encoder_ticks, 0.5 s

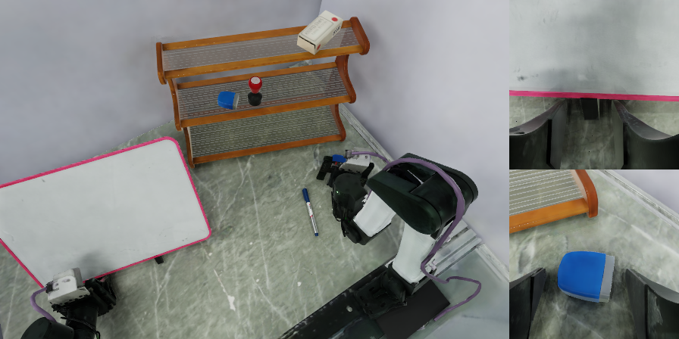R joints 3 114 15 82 42 12, 339 -397 20, 74 -64 -21, -66 -75 0, 79. L joints 12 100 26 44 18 12, 381 337 19, 88 -13 -46, -15 -99 -1, 40. Camera 153 10 767, 36 -21 -91, -51 -86 0
2079,3351,2218,2983,2527,2182,79,2181,3189,2343,2549,2258,2183,40

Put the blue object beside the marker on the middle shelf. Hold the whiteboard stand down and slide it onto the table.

2076,3359,2224,2988,2523,2177,39,2181,3189,2343,2550,2258,2183,0
